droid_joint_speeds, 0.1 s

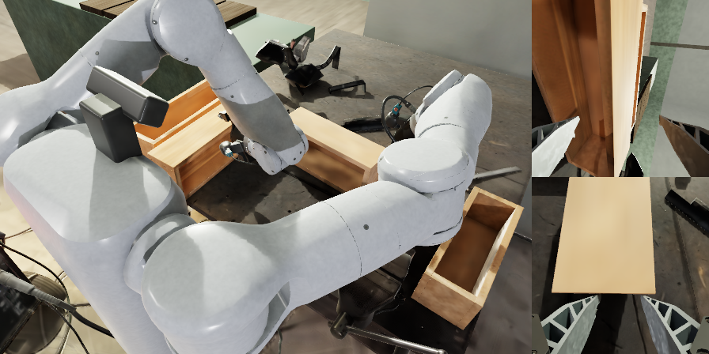R joints 3 -67 -18 -37 42 6 69, 610 -133 127, 16 43 -89, 99 -5 16, 40. L joints -32 -105 68 -95 -12 -17 -84, 422 231 146, 23 90 -38, -5 40 92, 82. Camera -103 -355 706, 55 48 -68, 66 -76 0

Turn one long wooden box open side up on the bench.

[0.00, 0.00, 0.00, 0.00, 0.00, 0.00, 0.00, 0.52, 0.00, -0.01, 0.01, 0.01, -0.01, 0.00, 0.01, 0.00]
